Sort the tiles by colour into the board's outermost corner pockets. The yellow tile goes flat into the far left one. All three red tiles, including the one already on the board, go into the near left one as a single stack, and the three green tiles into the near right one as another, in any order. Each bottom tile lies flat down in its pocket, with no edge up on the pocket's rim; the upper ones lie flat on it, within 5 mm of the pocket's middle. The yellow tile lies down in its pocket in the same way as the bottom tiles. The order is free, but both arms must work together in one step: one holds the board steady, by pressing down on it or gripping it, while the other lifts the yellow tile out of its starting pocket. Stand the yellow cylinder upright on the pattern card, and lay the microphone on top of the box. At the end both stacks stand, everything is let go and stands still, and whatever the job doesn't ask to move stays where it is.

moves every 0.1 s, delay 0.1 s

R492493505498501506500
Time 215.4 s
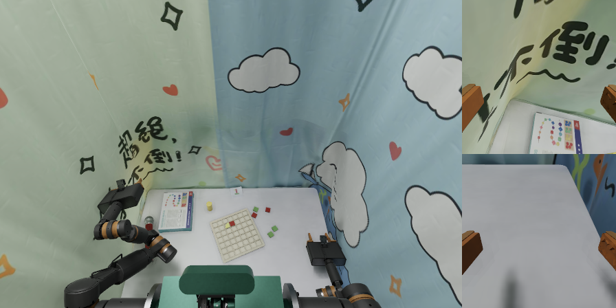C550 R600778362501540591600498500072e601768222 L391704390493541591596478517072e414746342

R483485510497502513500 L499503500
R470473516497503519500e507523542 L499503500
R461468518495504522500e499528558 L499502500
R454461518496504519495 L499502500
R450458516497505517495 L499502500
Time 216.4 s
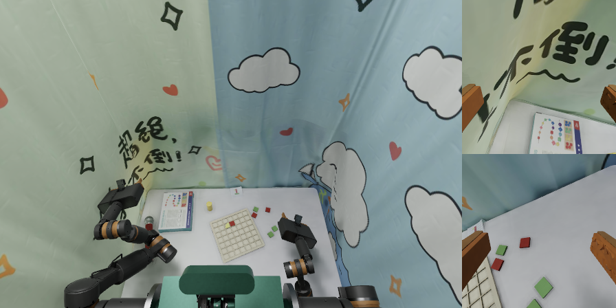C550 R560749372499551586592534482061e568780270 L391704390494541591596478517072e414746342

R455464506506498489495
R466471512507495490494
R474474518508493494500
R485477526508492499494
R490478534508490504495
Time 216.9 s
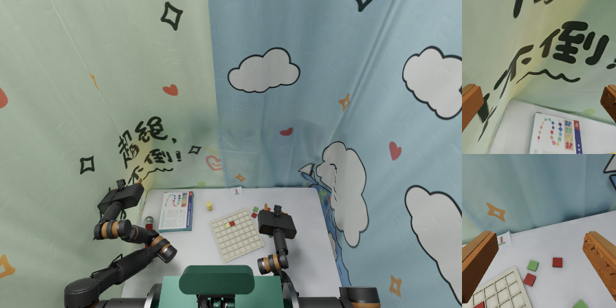C550 R540733379498540592597522493051e558775284 L391704390494541591596478517072e414747342

R498479545507488512492
R503479553505485518494e527498547
R509481553500487521500e527493554
R511483550496489521500
R507487536493492515500
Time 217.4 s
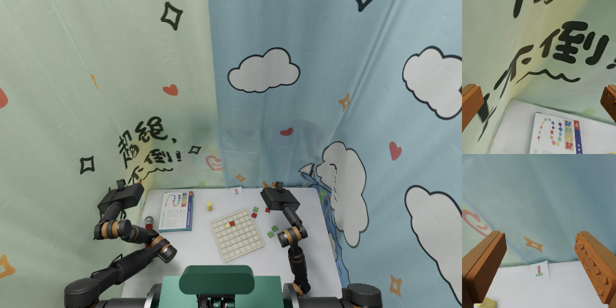C550 R539724404466529590586548517042e566773304 L391704390493541591596478517072e414747342

R506491523491495509500
R501495510495497505500
R502497502
hold
hold
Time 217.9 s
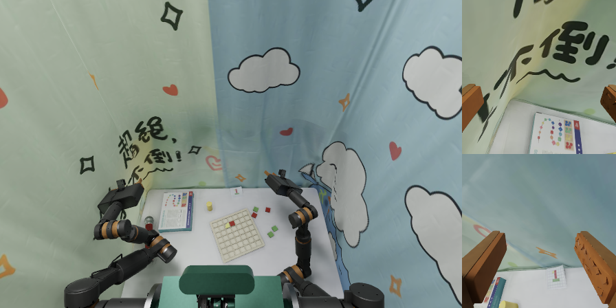C550 R540721413457532584578560518042e568768318 L391704390493541591596478517072e414747342

hold
R498501498499500500500e501499502
R494505498496499501500e503499503
R488511496493498502500e505498505
R484517493489498503500e508498506
R481523491486498504500e510498507
R481527488483498503500e512497508
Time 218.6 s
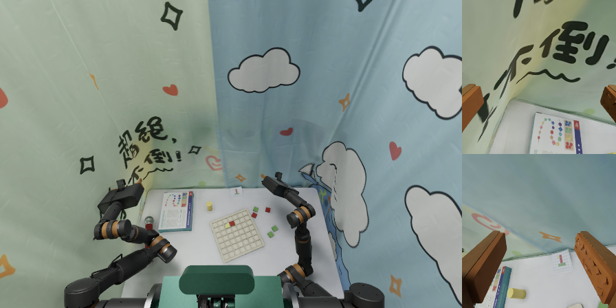C550 R535727410453541578575565511042e570767319 L391704390493541591596478517072e414747342

R482533485480499502500e514496510
R484537483478500502500e515496510
R488541479476502500500e516496509
R494543477475505498500e517495510
R500544475475507496500e518495510
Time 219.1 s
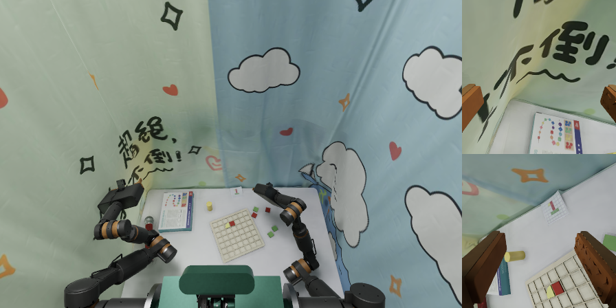C550 R526746401452568556572567481042e577765324 L391704390493541591596478517072e414747342

R507544473475509494500e518495509
R513542472476511493500e518494509
R519538473477513491500e517494509
R524535474478514489500e516493509
R525530475481514489500e515493508
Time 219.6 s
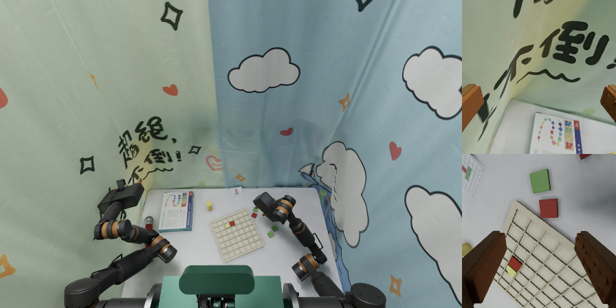C550 R532769386470592526570540441042e586762329 L391704390493541591596478517072e414747342

R527525477484513488500e514494507
R527520479486512488500e512494506
R524515483489511489500e511495505
R520510487491509491500e509496504
R516507490494507493500e507497503
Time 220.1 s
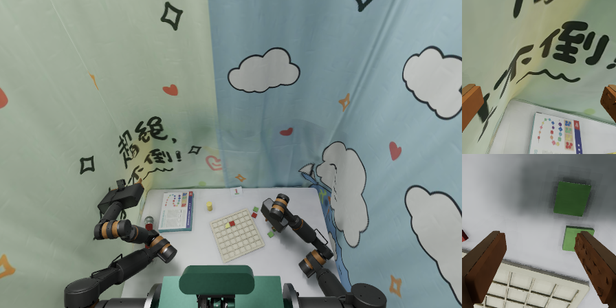C550 R545780375493600504558507419042e592759332 L391704390493541591596478517072e414747342

R510504494497504496500e505499501
R504501498e502500500
hold
hold
hold
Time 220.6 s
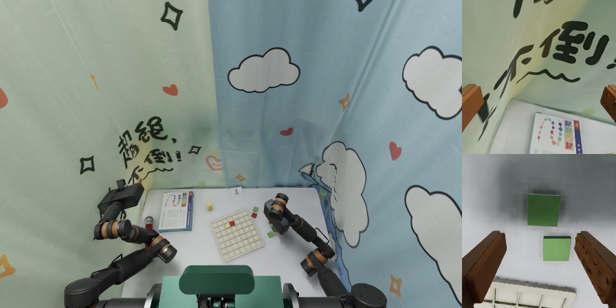C550 R548782373498600500554501416042e594759333 L391704390493541591596478517072e414747342

hold
R502504500500501500500
R503509500500503500500
R504513501500503500500
R504515501500503500500
R503512500
R501509499
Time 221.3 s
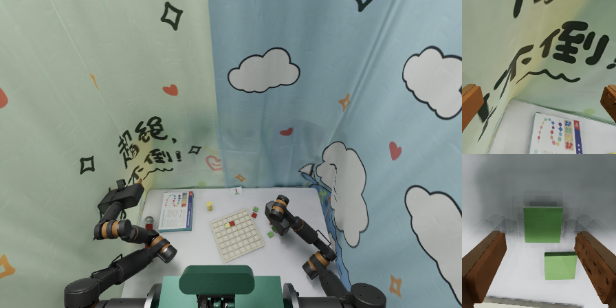C550 R549787374498600500550501414042e596761331 L391704390493541591596478517072e414747342

R500505499
R500504500
R500502500500500500477
R501500500500500500477
R501500500500500500486
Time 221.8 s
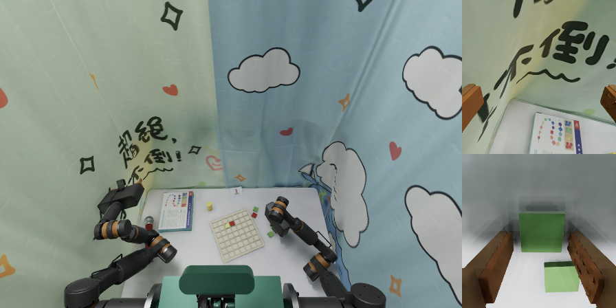C550 R549789374498600500550501413028e597762330 L391704390493541591596478517072e414747342

hold
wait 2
R500497500500500500506
R500494500
R499489500
R499485500
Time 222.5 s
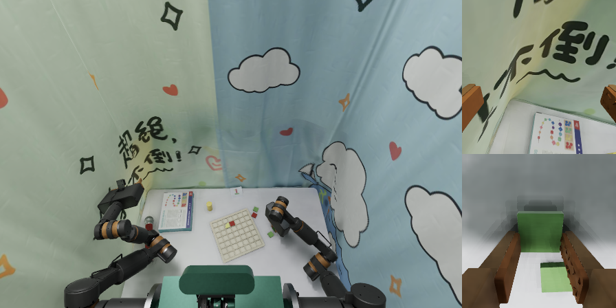C550 R550788373499600499550500414024e597761330 L391704390493541591596478517072e414747342

R499490501
R500497501
hold
hold
R497496498499494500500
R495493495498488499500
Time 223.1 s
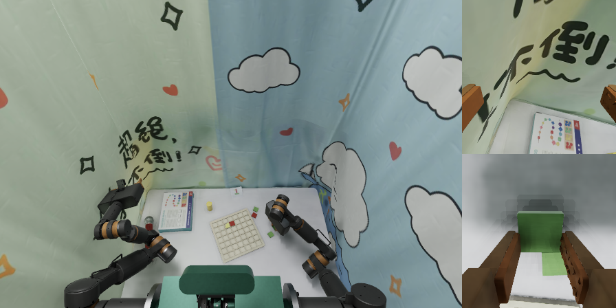C550 R550784373499600499552500414024e595760332 L391704390493541591596478517072e414747342

R493491493498481499500
R490489490497475499500
R488490487497472498500
R486491486497470498500
R485495484496469499500
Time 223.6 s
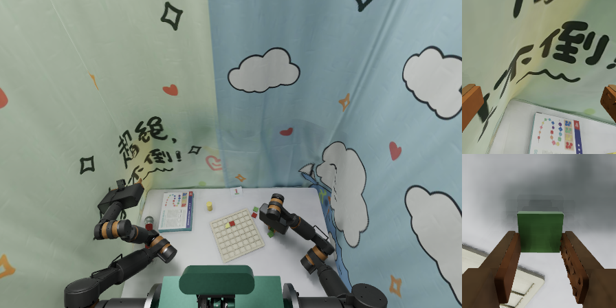C550 R545780367503600494582494444024e593756336 L391704390493542591596478517072e414747342

R485497483496468499500
R485499483497469498500
R485499483497469498500
R485503483496469498500
R486506485496469498500
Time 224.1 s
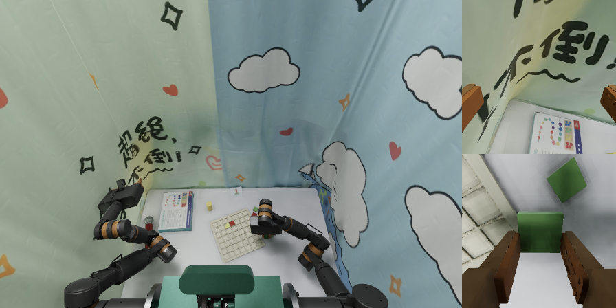C550 R537779358510599491599490501024e589752339 L391704390493542591596478517072e414747342

R489509489497474499500
R492510493498479499500
R493512497499488499500
R493513499499496499500e493506495
R496507500e494505495
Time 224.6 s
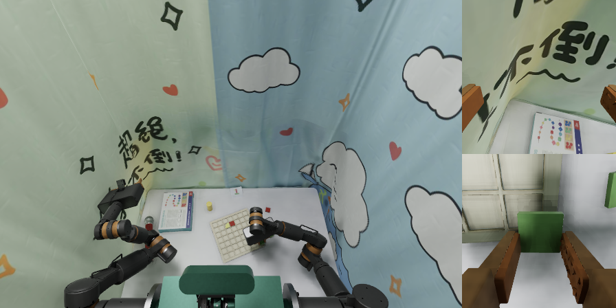C550 R532784354515598492592489538024e586751340 L391704390493542591596478517072e414747342

R498502499
hold
hold
R499502501
R499504502
R499504502
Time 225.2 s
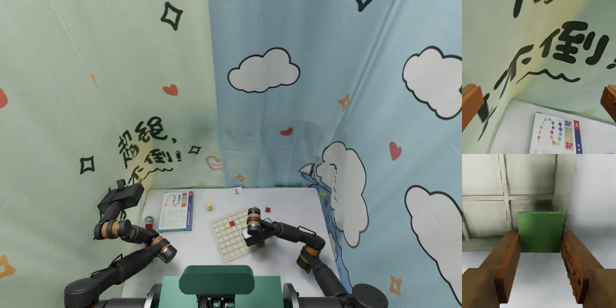C550 R531786354516598491591489539024e584752339 L391704390493542591596478517072e414747342

R498504501
R497502501
R496500501
R496500502
R496501502
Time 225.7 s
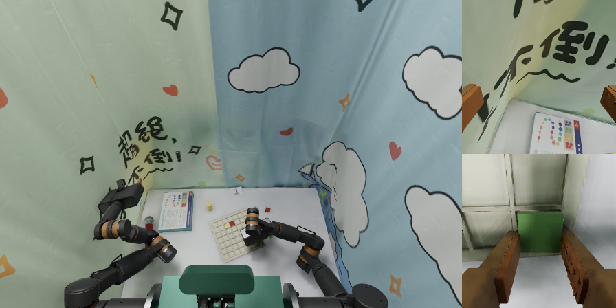C550 R529787354516598491591489539024e584752339 L391704390493542591596478517072e414747342

R498500501
hold
hold
hold
R500500500501500500517
R500500500501500501517
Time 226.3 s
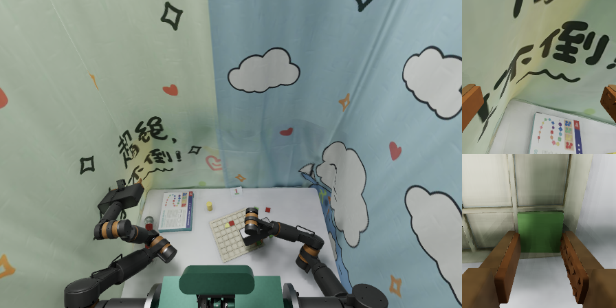C550 R529787355516598491591489539027e583751339 L391704390493542591596478517072e414747342

R500500500500500501510
hold
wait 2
R500497500
R500493500
R500488500
